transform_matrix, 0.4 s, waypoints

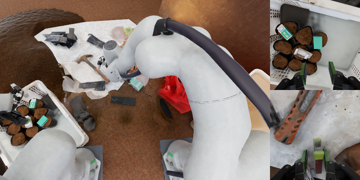R 560 76 15, 6 0 -100, 98 -19 6, 39. L 224 500 242, 0 0 -100, -57 -82 0, 52. Camera 69 15 883, 38 -7 -92, -8 -100 5
right matrix: 0.194 0.979 0.060 0.560 0.981 -0.194 -0.004 0.076 0.008 0.060 -0.998 0.015; gripper: 0.039
left matrix: 0.823 -0.568 0.001 0.224 -0.568 -0.823 -0.003 0.500 0.002 0.002 -1.000 0.242; gripper: 0.052

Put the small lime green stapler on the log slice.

right matrix: 0.177 0.980 0.086 0.565 0.984 -0.176 -0.013 0.075 0.002 0.087 -0.996 0.017; gripper: 0.038
left matrix: 0.823 -0.569 0.000 0.224 -0.569 -0.823 -0.003 0.500 0.002 0.002 -1.000 0.243
